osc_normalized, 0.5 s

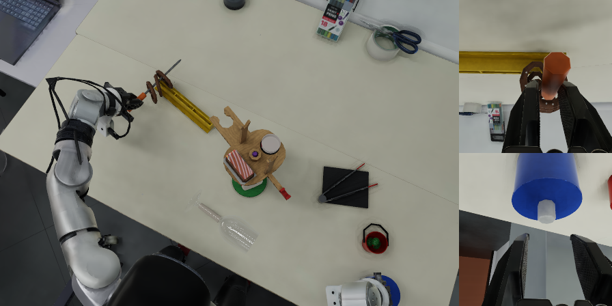R 224 -357 110, 29 -50 -82, 87 49 0, 35. L 389 348 80, 60 -18 -78, 26 97 -2, 14. Camera 106 -58 940, 29 14 -95, 45 -89 0

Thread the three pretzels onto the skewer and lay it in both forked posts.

[0.000, 0.000, 0.000, 0.000, 0.000, 0.000, 0.11, 0.001, -0.003, -0.002, -0.001, -0.002, -0.003, 1.00]
